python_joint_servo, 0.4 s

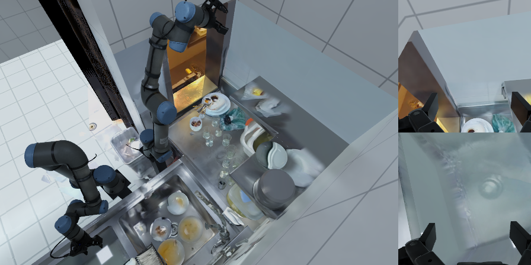R joints -132 -93 -147 -5 103 -12, 263 -515 428, 45 -10 -89, -44 -89 -12, 88. L joints -6 -102 -13 -99 94 9, 172 698 1242, 3 83 -56, 97 -15 -17, 87. Camera 755 -151 1900, -33 39 -86, 75 66 1
right.servo_j([-2.297, -1.626, -2.568, -0.089, 1.798, -0.201])
right.gripper.move(0.088)
left.servo_j([-0.109, -1.774, -0.233, -1.722, 1.633, 0.153])
left.gripper.move(0.087)

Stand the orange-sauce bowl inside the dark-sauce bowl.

left.servo_j([-0.111, -1.768, -0.324, -1.659, 1.648, 0.170])
